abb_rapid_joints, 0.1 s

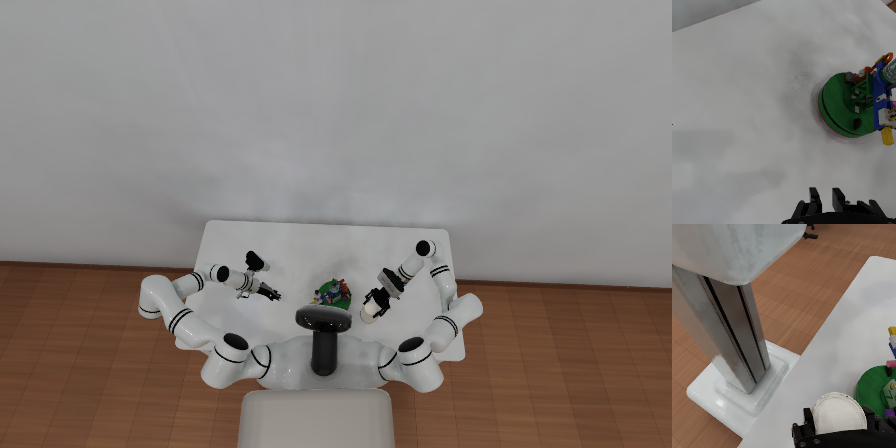R joints 39 83 -104 -70 96 104 264, 236 -163 207, -37 50 -78, 81 59 -1, 54. L joints -42 -53 155 94 -117 -35 27, 301 201 152, 10 -45 -89, -68 -68 26, 17. Camera -149 -22 1473, 50 0 -86, 1 -100 1
T_ROB_R: MoveAbsJ [38.9,83.2,-104.0,-70.2,96.2,103.9,263.6], vmax, fine, tool0;
T_ROB_R: g_MoveTo 53.7;
T_ROB_L: MoveAbsJ [-41.5,-52.8,154.9,94.3,-116.7,-35.0,27.2], vmax, fine, tool0;
T_ROB_L: g_MoveTo 17.4;

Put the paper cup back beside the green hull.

T_ROB_R: MoveAbsJ [37.4,86.0,-106.3,-65.3,93.1,100.8,258.1], vmax, fine, tool0;
T_ROB_R: g_MoveTo 52.9;
T_ROB_L: g_MoveTo 16.7;
